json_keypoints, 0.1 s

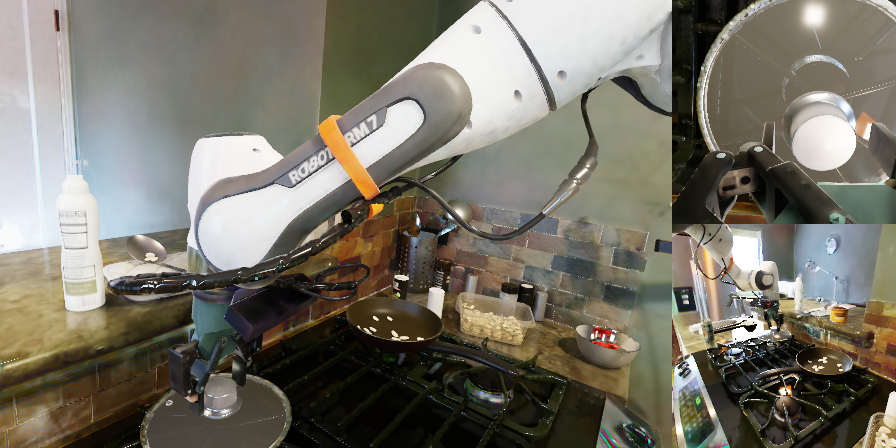R 621 207 100, 4 0 -100, -14 99 -1, 71. Camera 225 481 447, 61 -77 -21, -77 -63 8
{"arm": {"points": [615.9, 207.9, 220.3, 627.6, 162.6, 100.9, 614.9, 252.4, 99.9]}}

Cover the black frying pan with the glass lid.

{"arm": {"points": [613.2, 205.1, 220.8, 626.9, 161.4, 101.1, 614.3, 250.6, 101.0]}}
